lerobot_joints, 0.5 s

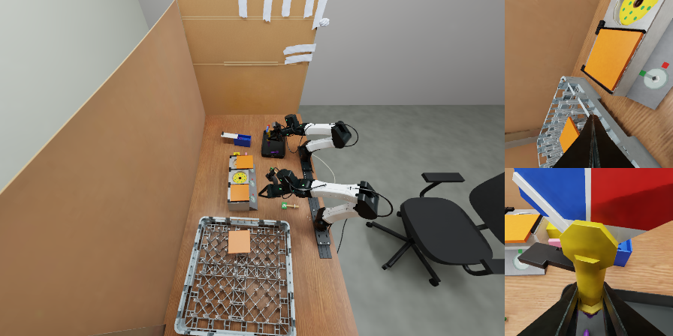R joints -40 46 17 -3 -37 -21, 260 -341 155, 91 0 -42, 0 -100 0, 23. L joints -27 65 40 -10 -18 52, 336 138 203, 83 -8 -55, -53 -40 -75, 0. Camera 379 622 1060, 0 -61 -79, -100 0 0
{"right_j1.pos": -40.3, "right_j2.pos": 45.6, "right_j3.pos": 17.1, "right_j4.pos": -3.1, "right_j5.pos": -36.8, "right_j6.pos": -20.6, "right_grip.pos": 25, "left_j1.pos": -26.8, "left_j2.pos": 65.5, "left_j3.pos": 40.2, "left_j4.pos": -9.8, "left_j5.pos": -17.6, "left_j6.pos": 52.2, "left_grip.pos": 0}

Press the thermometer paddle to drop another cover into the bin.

{"right_j1.pos": -40.4, "right_j2.pos": 45.6, "right_j3.pos": 17.1, "right_j4.pos": -3.1, "right_j5.pos": -36.8, "right_j6.pos": -20.6, "right_grip.pos": 0, "left_j1.pos": -35.9, "left_j2.pos": 71.9, "left_j3.pos": 48.8, "left_j4.pos": -14.6, "left_j5.pos": -16.5, "left_j6.pos": 38.7, "left_grip.pos": 0}
